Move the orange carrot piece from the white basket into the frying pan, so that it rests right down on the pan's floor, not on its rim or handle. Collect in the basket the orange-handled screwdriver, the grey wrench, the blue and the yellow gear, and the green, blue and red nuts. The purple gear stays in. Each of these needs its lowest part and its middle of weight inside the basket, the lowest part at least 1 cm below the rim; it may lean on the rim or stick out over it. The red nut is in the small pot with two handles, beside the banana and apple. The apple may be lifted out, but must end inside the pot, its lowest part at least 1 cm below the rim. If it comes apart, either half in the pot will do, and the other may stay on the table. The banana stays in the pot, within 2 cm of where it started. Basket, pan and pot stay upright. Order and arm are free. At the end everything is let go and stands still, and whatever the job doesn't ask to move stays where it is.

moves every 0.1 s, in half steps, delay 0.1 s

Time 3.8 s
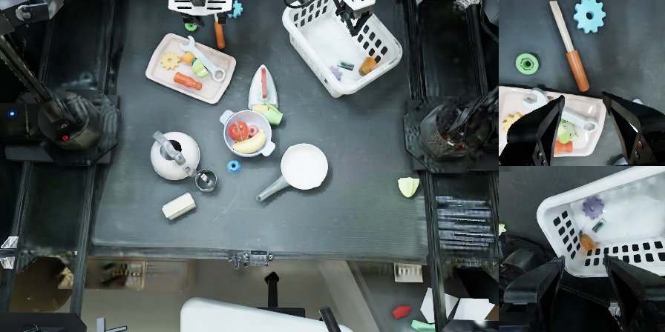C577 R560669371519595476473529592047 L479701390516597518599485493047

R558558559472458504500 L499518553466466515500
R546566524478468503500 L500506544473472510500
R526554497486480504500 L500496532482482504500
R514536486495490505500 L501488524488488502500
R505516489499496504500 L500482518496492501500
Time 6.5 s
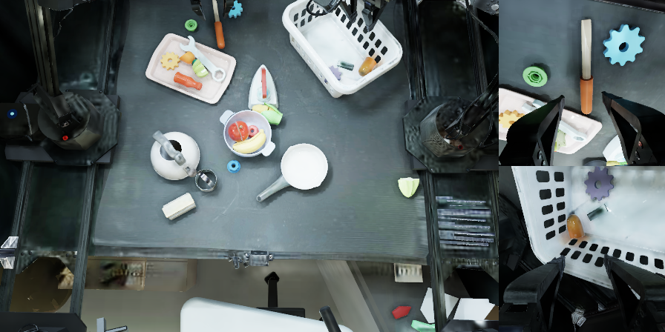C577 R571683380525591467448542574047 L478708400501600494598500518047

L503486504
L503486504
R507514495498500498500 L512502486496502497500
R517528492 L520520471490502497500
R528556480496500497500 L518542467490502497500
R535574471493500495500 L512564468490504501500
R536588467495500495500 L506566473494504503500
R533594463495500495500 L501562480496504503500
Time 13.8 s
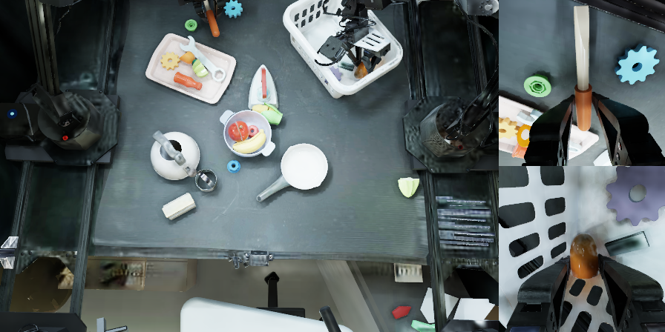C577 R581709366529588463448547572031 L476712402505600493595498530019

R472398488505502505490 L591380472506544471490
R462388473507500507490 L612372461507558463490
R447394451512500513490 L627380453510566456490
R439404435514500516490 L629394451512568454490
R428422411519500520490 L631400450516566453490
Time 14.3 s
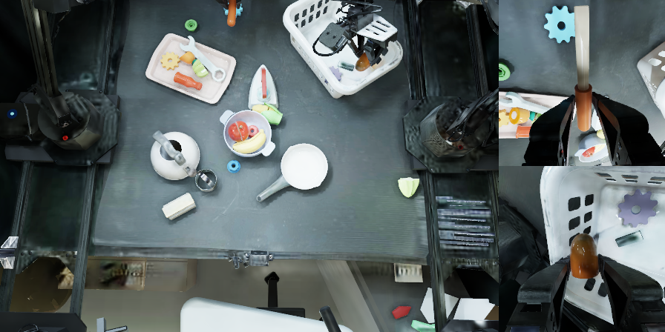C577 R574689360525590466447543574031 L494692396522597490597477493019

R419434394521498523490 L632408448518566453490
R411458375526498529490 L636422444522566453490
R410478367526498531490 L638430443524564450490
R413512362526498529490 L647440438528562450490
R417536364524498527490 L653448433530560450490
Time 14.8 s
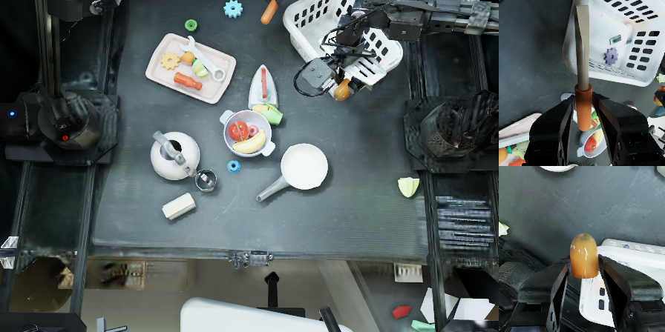C577 R557681334509598483441519579031 L521677386547587486569454444019

R422560371521498523490 L656468431532552451490
R427576378519498520490 L658486427530548454490
R442594397512498513490 L644520432524534465490
R452602414505500507490 L631544438517524474490
R467600448 L597570453510514483490
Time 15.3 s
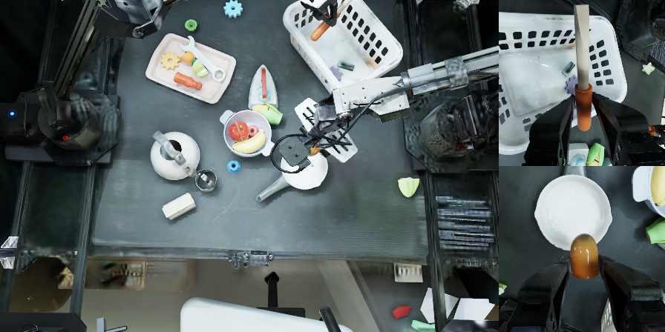C577 R542696306496600496438501578031 L552679374565574483532454417019

R476590469 L570582464506508487490
R486568486 L542578478503504492490
R491550495 L522570487501502494490
R494526499 L513550490
R494510499 L509534493
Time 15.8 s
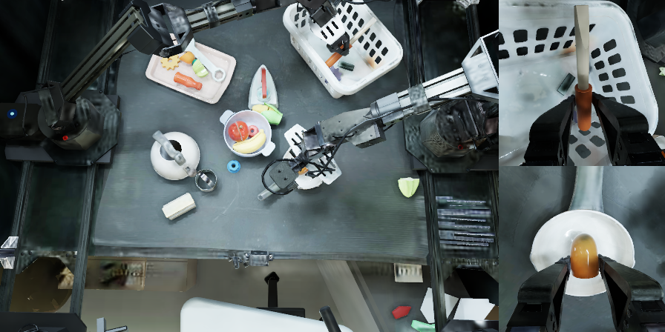C577 R539712300495600496438500578031 L562700369567572482526455415019

R496508499500502502514 L507510491
R496508501500502500514 L507492491
R496506501500502500510 L509484491
R496500501 L509480493
R494498501 L509478493
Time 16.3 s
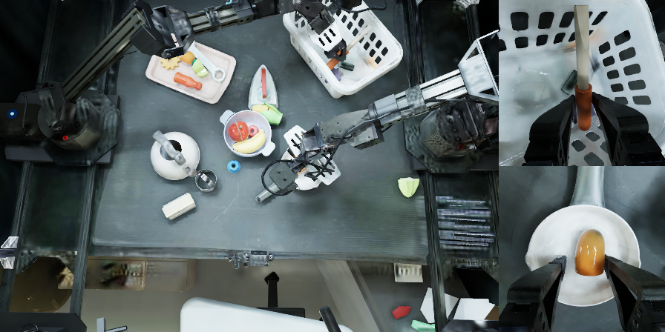C577 R539714300496600496438500578043 L562705369567572482527454415019

R494498501 L511478490503502496490
R494496501 L509478493
R494496501 L509478491501502496515
R494496501 L509476493501502494515
R494496501 L511476492501502494511
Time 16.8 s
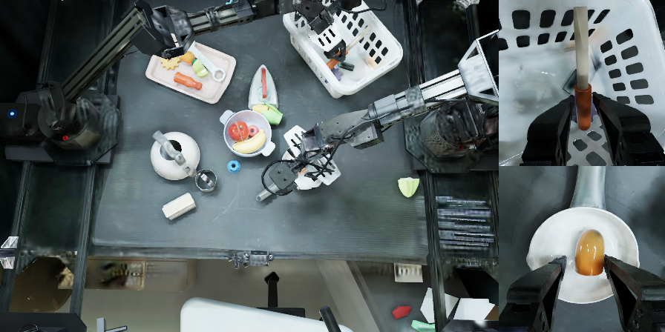C577 R539714300496600496438501578043 L562706369566573483527455415026

R494496501 L511476490501502494500
R494496501 L509476493501502494500
R494496501 L511476492501502494500
R494496501 L511476490501502494500
R494496501 L509476493501502494500
R494496501 L509476493501502494500
R494496501 L511476490501502494500
R494496501 L509476491501502494500
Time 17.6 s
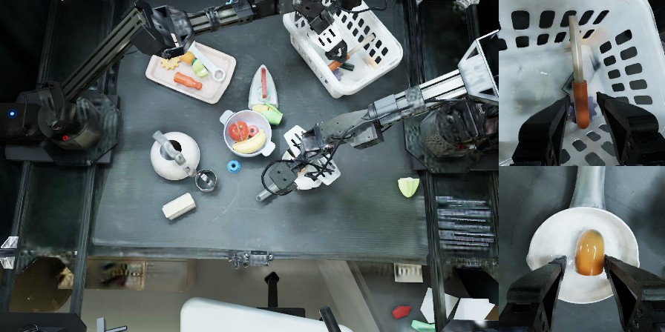C577 R539714300496600496438501579043 L562706369566573482527455415032

R494496501 L509476491501502494500
R496498501 L509476493503502494500
R496498501 L509474493503504494500
R496498501 L511472490503504494500
R496498501 L511472490501502494500
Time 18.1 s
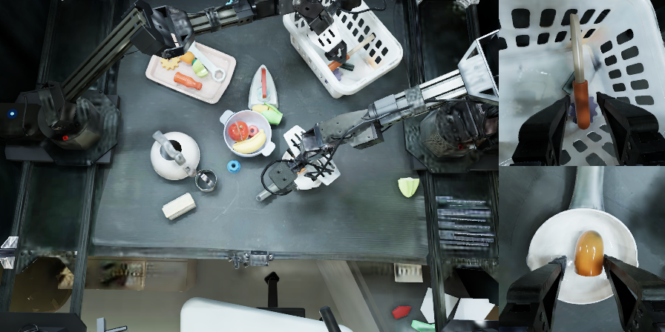C577 R539714300495600496438500579043 L562706369567573482527455415032

R498498500 L511472492501502494500
L509472495501502494500
L511474492501502494500
L511472492503502494500
L511472492503502494500
L511472492503502494500
L511472494501502494500
L511472494501502494500
L511472492501502494500
L511472492501502494500
L511474492501502494500
L511474492501502494500
L511474492501502494500
L511474492501502494500
L511474492501502494500
L511474492501502494500
R494476499499500504500 L511446509503500492500
R488454498499500506500 L509420523505498489500
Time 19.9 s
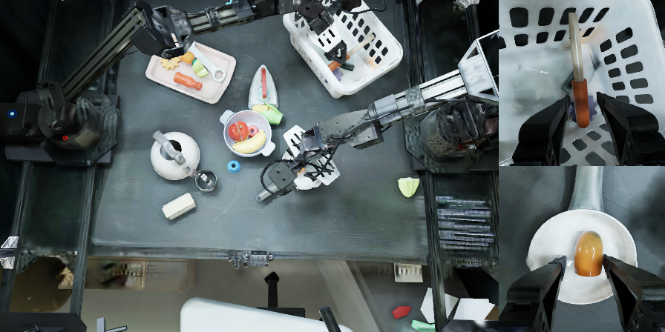C577 R539713300495600496438500579043 L562705369566573482526455415032

R486432498 L497400535505498491500
R486426500 L486386546505498491500
R470430500504494497500 L447370555502494502500
R451438498507490495500 L413362560500492512500
R415444497511482490514 L376384555497486527500
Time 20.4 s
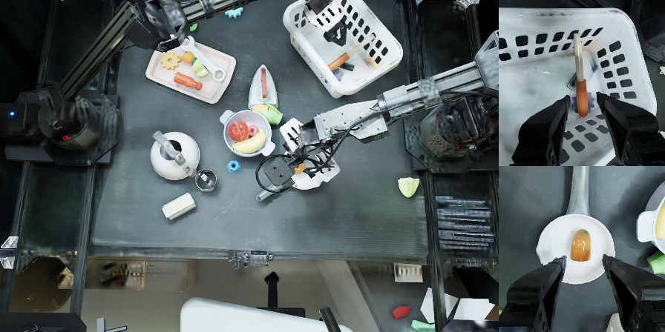C577 R533700299493600497438498578043 L557692376565574483529455415032

R387448497513474488514 L352416552497480537500
R365468502515470488507 L338450542498476545500
R356486509514472486500 L333468536500474548500
R368516511513476488500 L329488533501470550525
R383536516511482490500 L329500533503470550525
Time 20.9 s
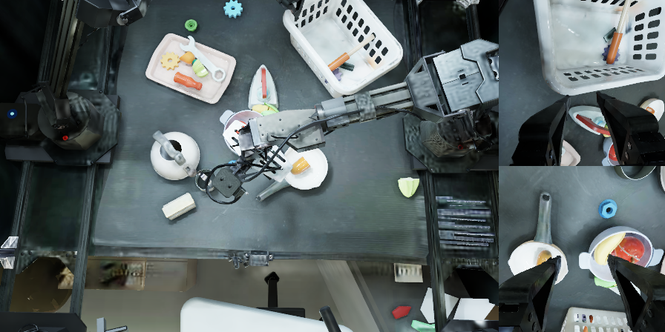C577 R506692299500600506424497564056 L524683386539592489557467424038

R421552514507490495500 L331514535506470548514
R453562512504494497500 L332524538508472547500
R481552511 L338536540507476539500
R495546509500498498500 L340546541508478533500
R501524506 L348560542507486519500
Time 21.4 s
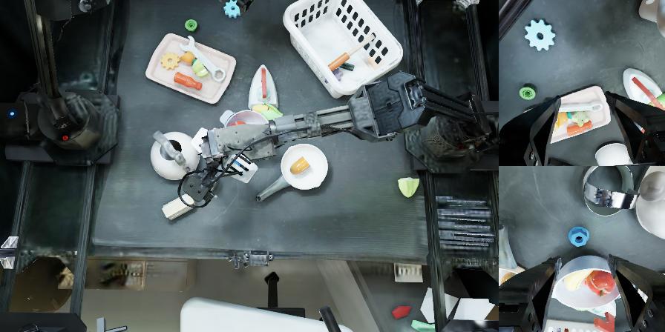C577 R492703301503599510420497560056 L488691394505600497579494438057

R507516505 L358570543505494507500
R506506503 L385586533501498504500
R504504503 L410596524
R504502503 L451588509
R506502503 L478584499
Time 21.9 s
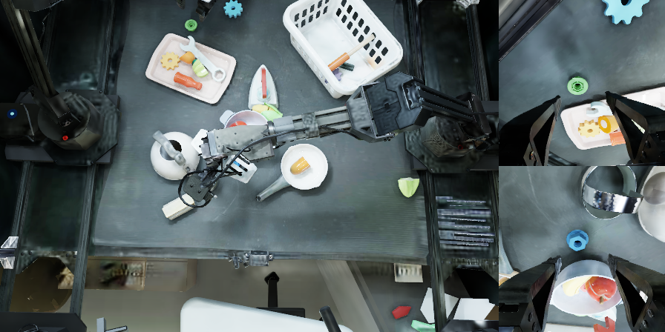C577 R492706302503599510420497560056 L462708402499600499582500443057

R506502503 L491570493
R504502503 L495556493
R504502503 L495534495
R504502503 L495520495
R504502503 L496510497
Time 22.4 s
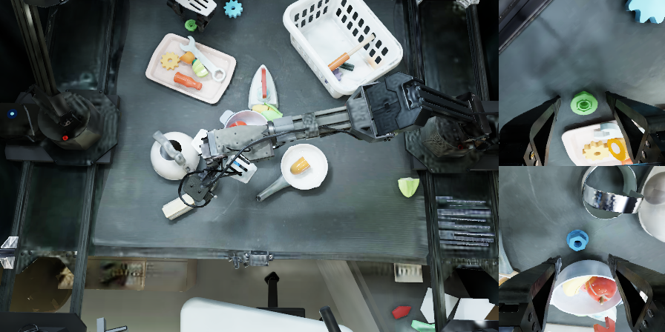C577 R492706302503599510420497560056 L461719402499600499582500443057

R504502503 L496510497
R506502501 L496510497
R504500501 L496510497
L496510497
L496510497
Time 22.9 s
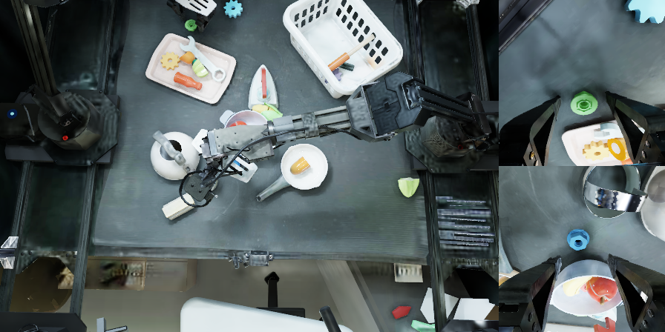C577 R493706302504599510419498559056 L461719402499600499582500443057

L496510497
R500516486500500498500 L495502491500502500492
R498536470501502496500 L496492484500502498493
R502556471 L496492486500502500460
R505564473501500496500 L497496490500502500462
R506562485 L504478497502502498475
R507560495 L506462501504502497483
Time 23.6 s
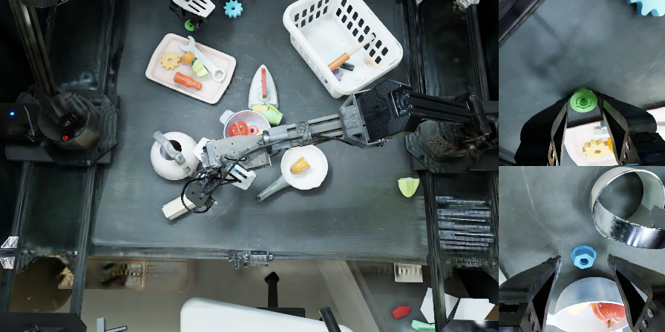C577 R493715299507599510420500560056 L460719401499600499582500443030

R504540497 L518436500504502497483
R504536497 L532420498504502497483
R506536497 L565398491505504495490
R506536497 L593386484507506493490
R506536497 L622380480516514482490
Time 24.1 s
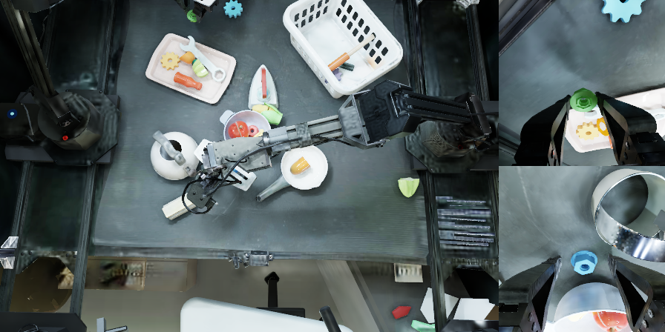C577 R493716299506599510420499560057 L465706400499600500582500443030

R506536497 L636384476523520475490
R506536497 L648396474532524468490
R506536497 L654406474537528463490
R506536497 L662426472543530462490
R506536497 L665446470543530462490
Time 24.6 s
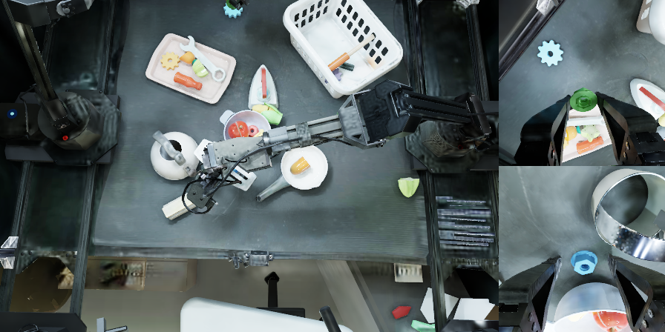C577 R493716299506599510420499560057 L495687396519597517571498430030

R506536497 L671464469546528464490
R506536497 L671484469544526468490
R506536497 L669506467541524474490
R506536497 L665522468535520477490
R506536497 L654544472522514485490
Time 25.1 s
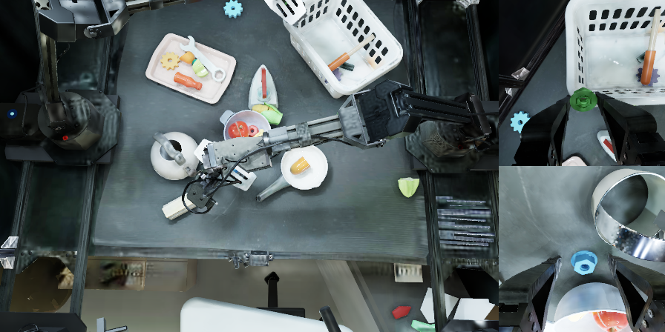C577 R493716299506599510420499560057 L531683390546580539558506418030

R506536497 L646562475511508492490
R506536497 L619580482505502495490
R506536497 L599588487
R506536497 L570578495
R506536497 L546570498
